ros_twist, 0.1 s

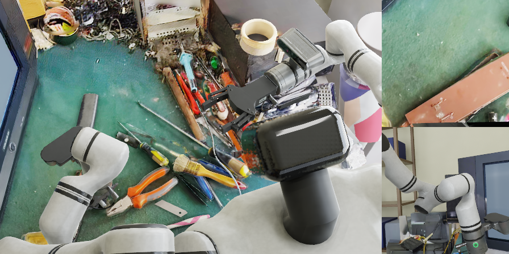R 311 -5 226, -23 97 -7, 97 23 0, 62. L 319 275 13, 22 10 -97, 42 -91 0, 19. Camera -159 221 956, 53 -19 -83, -34 -94 0

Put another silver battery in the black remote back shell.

right_twist: {linear: {x: 0.000, y: 0.000, z: 0.000}, angular: {x: 0.00, y: 0.00, z: 0.00}}
right_gripper: {position: 0.062}
left_twist: {linear: {x: 0.000, y: 0.000, z: 0.000}, angular: {x: 0.00, y: 0.00, z: 0.00}}
left_gripper: {position: 0.005}
